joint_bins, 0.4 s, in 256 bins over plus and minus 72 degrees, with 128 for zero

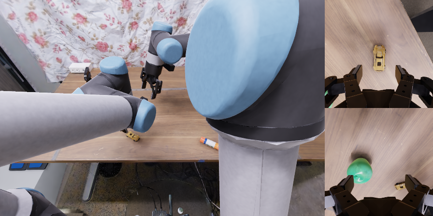R joints -166 -62 85 -109 -73 71, 572 104 143, -15 26 -95, -85 -53 -1, 85. L joints -208 -90 130 -130 -90 95, 413 177 96, 0 0 -100, -83 55 0, 56. Camera 11 37 620, 69 0 -72, -2 -100 -1

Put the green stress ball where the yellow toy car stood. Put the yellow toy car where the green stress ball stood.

131 139 116 129 132 135 255 128 128 128 128 128 128 168
